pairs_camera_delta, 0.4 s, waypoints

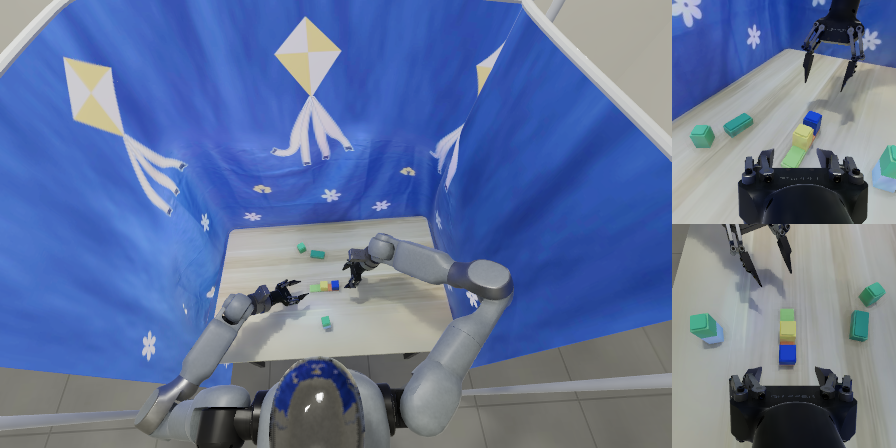R 34 224 1271, -42 48 77, -7 -87 49, 74. L -134 261 1266, 68 -10 72, 55 73 -42, 60. Camera 1328, 0 -50 -87

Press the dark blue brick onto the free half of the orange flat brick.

done
